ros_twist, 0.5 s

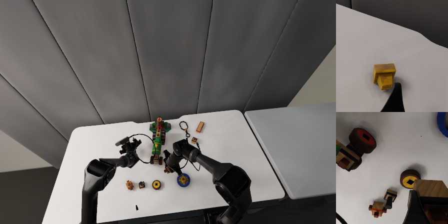R 260 -64 151, -1 24 -97, -88 -46 -11, 31. L 498 178 75, 86 21 -47, 34 -91 22, 54. Camera -75 -47 1007, 65 -4 -76, -9 -100 -3

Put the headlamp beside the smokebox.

right_twist: {linear: {x: 0.001, y: 0.001, z: 0.000}, angular: {x: 0.00, y: 0.00, z: 0.00}}
right_gripper: {position: 0.000}
left_twist: {linear: {x: 0.007, y: 0.024, z: -0.042}, angular: {x: 0.22, y: 0.15, z: 0.21}}
left_gripper: {position: 0.053}
